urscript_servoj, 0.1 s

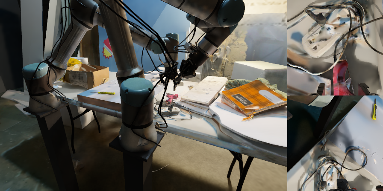R joints 37 -103 123 -81 -73 -10, 309 -359 215, -4 56 -83, 75 56 34, 0. L joints 31 -51 76 -115 -99 -61, 443 -275 103, -14 -7 -99, -4 100 -6, 52. Camera -420 -549 437, 81 43 -39, 47 -88 0
servoj([0.6413, -1.7979, 2.1545, -1.4097, -1.2691, -0.1679]) # right
rq_move(255) # right
servoj([0.5331, -0.8864, 1.3314, -2.0069, -1.7256, -1.0697]) # left
rq_move(105) # left

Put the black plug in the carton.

servoj([0.6907, -1.8114, 2.3442, -1.7556, -1.3086, -0.0642]) # right
rq_move(103) # left
